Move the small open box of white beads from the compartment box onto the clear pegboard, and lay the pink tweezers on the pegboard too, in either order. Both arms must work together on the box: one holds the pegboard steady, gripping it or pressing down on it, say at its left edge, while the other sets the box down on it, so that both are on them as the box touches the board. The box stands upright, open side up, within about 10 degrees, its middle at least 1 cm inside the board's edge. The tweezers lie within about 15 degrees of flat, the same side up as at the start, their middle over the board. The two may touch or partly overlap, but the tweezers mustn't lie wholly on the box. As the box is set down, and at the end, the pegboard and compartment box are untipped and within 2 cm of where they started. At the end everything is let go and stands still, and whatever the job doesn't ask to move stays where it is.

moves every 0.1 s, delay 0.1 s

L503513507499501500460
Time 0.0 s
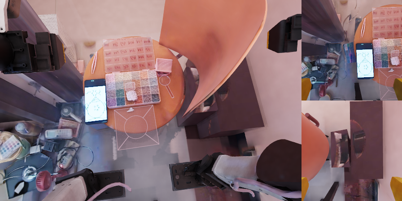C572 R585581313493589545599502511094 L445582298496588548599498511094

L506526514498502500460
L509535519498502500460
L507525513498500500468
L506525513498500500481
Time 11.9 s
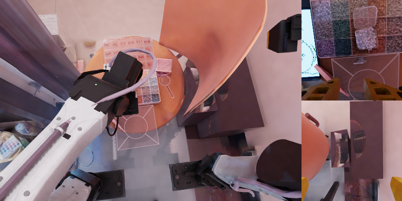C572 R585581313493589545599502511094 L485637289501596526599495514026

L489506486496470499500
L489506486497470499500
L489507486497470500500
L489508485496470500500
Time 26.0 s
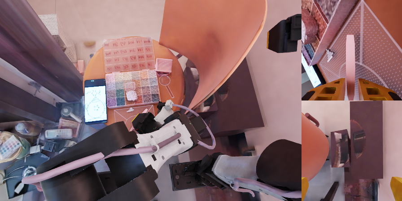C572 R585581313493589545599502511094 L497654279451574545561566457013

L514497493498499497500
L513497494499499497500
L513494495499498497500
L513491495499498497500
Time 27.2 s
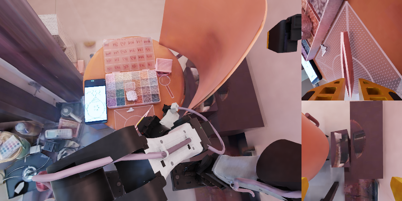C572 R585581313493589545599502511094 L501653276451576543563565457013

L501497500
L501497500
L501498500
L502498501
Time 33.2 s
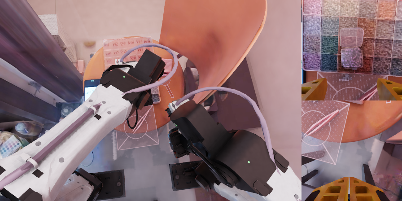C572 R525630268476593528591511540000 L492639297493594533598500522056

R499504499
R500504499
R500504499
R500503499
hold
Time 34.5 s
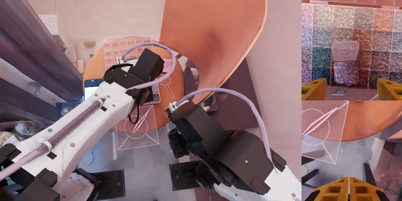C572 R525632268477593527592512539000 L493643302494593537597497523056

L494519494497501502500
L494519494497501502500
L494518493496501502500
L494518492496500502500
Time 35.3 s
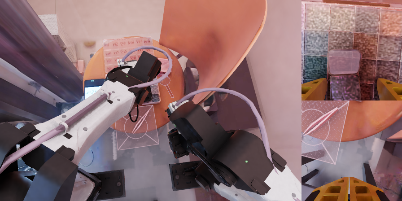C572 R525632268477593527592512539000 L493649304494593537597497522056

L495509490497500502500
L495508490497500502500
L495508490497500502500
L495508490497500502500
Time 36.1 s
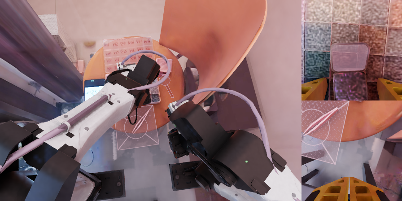C572 R525632268477593527592512539000 L492651302493594534598499522056

hold
hold
L500500499500500500470
L500500500500500500470
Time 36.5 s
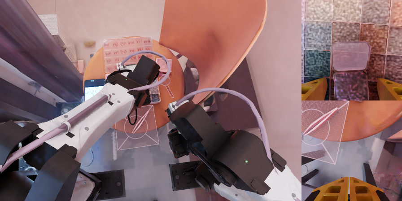C572 R525632268477593527592512539000 L492651302493594534598500522048

L499500500500500500486
L500499500500500500492
L500500500500500500492
L500500500500500500492
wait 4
R494502504500502501500 L499491497500502500490
R489504508499503502500 L498483495500503500490
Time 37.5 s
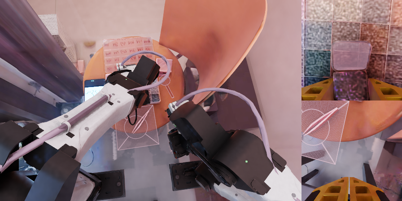C572 R525631268476593527591512539000 L491652302493594534598500522035

R482511514497508503500 L498478491501509500490
R477519517496511503500 L500475492503515498490
R481518512495511503500 L501480494503515497490
R485523510495513503500 L498487489501517498490
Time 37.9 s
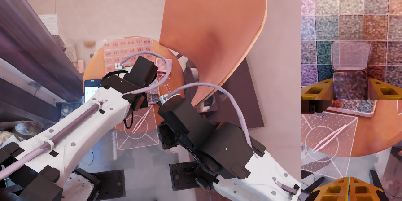C572 R518634274473592529592517534000 L490647298494594534599501514035

R484528513496515505500 L497491484500518499490
R485527511496514504500 L497492484500517499490
R492529506495512502500 L497492482501520498490
R495529505496510501500 L495495479500522498490
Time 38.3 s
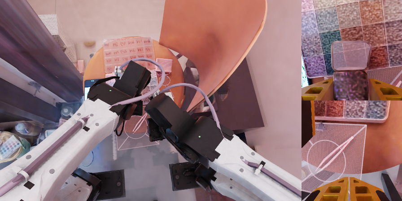C572 R511643278470591529594524523000 L488645293499594534600501499035

R498525504497507500500 L495499475500525498490
R501522502497504498500 L497501477500526498490
R502513501498503498500 L500501484500520498490
R502509501 L501504488501516498490
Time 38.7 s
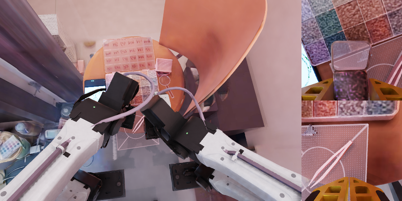C572 R509650279470591529595526517000 L484645285506594533598502478035

R502508501 L502506490501513497490
R503508501 L502506491501512497490
R503508500 L503503495502510497490
R503507500 L504502498502507497490
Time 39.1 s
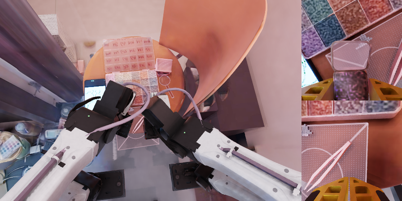C572 R509652279470591529595526516000 L483648281509595530595502467035

R503507501 L504503500502504497490
R503507501 L504504502502503496490
R503507500 L504505501502502496490
R503506500 L504504501502502497490
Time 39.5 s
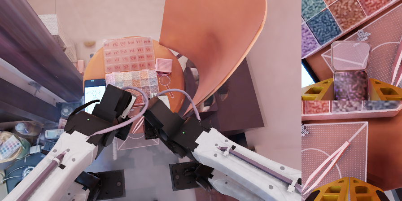C572 R509653280470591529595526516000 L483650280510595530593502463035

R504505500 L504501501501501497490
R504505499 L504498503502501497490
R504505499 L505497503502501497490
R504505499 L505497503502501497490
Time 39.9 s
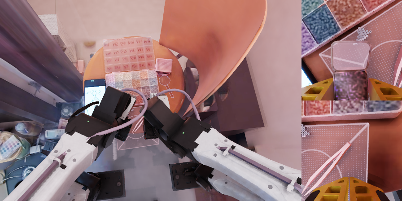C572 R508653280470591529595526516000 L482652279511595530593501463035

R504505499 L505497503502501497490
R504505499 L504497502
R504505499 L503498501
R504505499 L502498501
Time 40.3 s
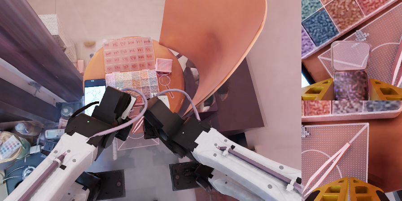C572 R508654280470591529595526516000 L483652280513594531593500462035

R504505499
R504505499
R504505499
R505505499 L499503500
R504505499 L499506500
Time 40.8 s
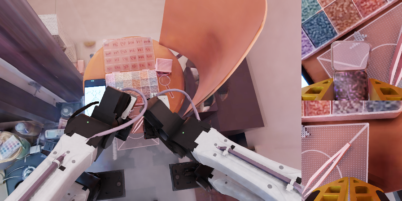C572 R508654280470591529595527516000 L484651280514594532592500462035

R504505499 L499508500
R505505499 L499510499
R505505499 L499511499
R504505499 L498511497497500501490
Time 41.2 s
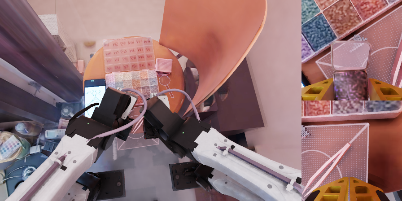C572 R508654280470591529595527516000 L484653281515593534592500461035

R504505499 L498508497497500501490
R505505499 L498505498
R505505499 L498504499
R504505499 L498504499
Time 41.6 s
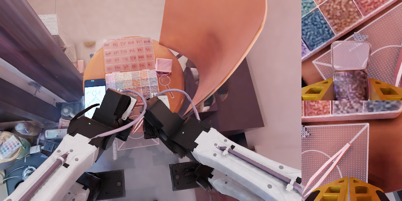C572 R508654280470591529595527516000 L484654280515593533592499461035

R505505499 L499503499
R505505499 L499503499
R504505499 L499503499
R504505499 L499503499
R505505499 L499503499498499501516
R505505499 L499503499498499501516
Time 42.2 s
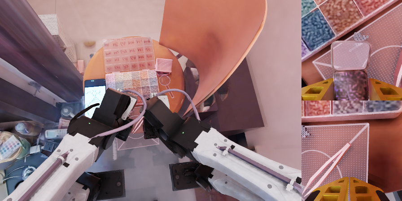C572 R508654280470591529595527516000 L484655280515593533592499461037

R505505499 L499502499499499501510
R505505499
R504505499
R504505499
R502500499 L498495498
R500495499 L497489497
R501489499 L497477496
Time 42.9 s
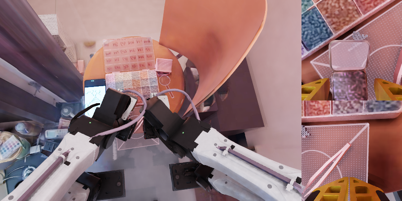C572 R508654280470591529595526516000 L484655280514594531592499461049

R500483499 L498466498
R501468500 L501453505506499498500
R500455500504500502500 L502446507507500498500
R496442504506500505500 L501447505507500498500
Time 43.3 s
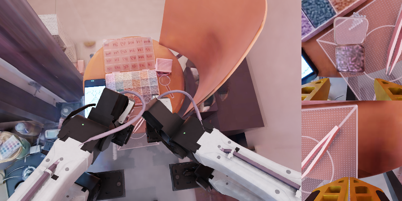C572 R512651276476594524597521514000 L482648275512596526592499461049

R496438504507501506500 L500451504507500498500
R496454506506501505500 L501465505507500498500
R495471507506501504500 L502477507506500498500
R496484506504501502500 L501486505504500499500
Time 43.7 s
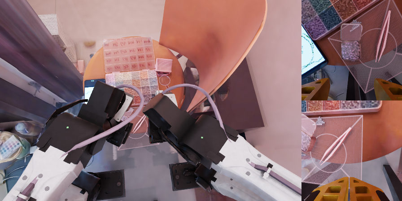C572 R512638275473593526596524515000 L481637274513595528592499461049

R498487505503501502500 L501488505504500499500
R498486506503501502500 L501487505504500499500
R498486506503501502500 L501488505504500499500
R497488506504501502500 L501490504504500499500
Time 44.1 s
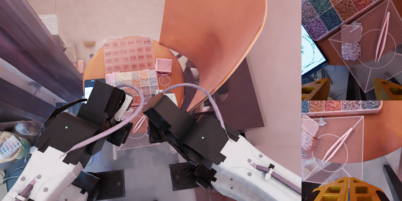C572 R512637275473593526596524516000 L482636275513595529592499461049

R499492504503501501500 L500494503
R500496503 L500497501
R500498502
hold
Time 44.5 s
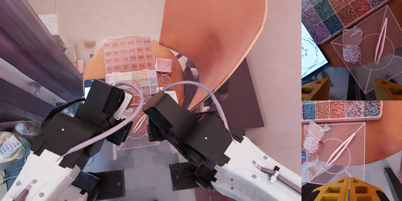C572 R511634276472591529596525515000 L482634275514594531592499462049

hold
hold
hold
hold
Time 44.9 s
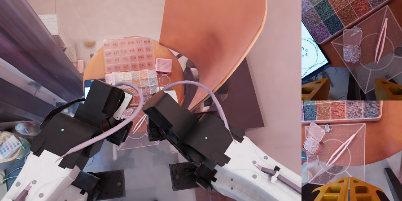C572 R511634276472591529596525515000 L482634275514594532592499462049

hold
hold
hold
hold
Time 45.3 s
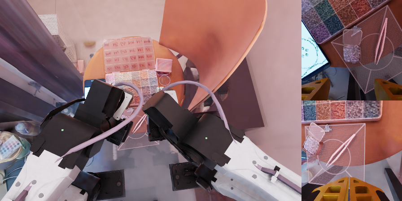C572 R511634276472591529596525515000 L482634275514594532592499462049

hold
hold
hold
hold
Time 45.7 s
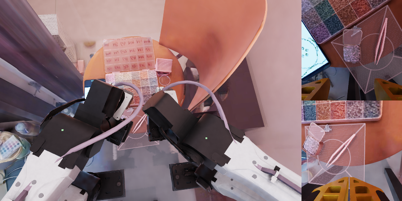C572 R511634276472591529596525515000 L482634275514594532592499462049

done
